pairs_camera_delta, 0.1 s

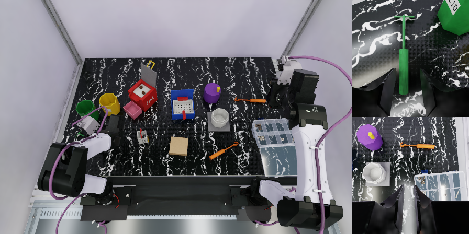R 347 -72 808, 1 -41 91, 100 -1 -1, 11. L -362 101 1005, -77 -6 64, 43 -79 44, 38. Camera 952, -1 -51 -86

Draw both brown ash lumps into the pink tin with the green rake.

R: position x=+0 y=+0 z=+0 rotation rx=+0.1 ry=+0.0 rz=+0.0 grip=-1 | L: position x=-4 y=+12 z=+14 rotation rx=-0.9 ry=+1.7 rz=-0.1 grip=+1
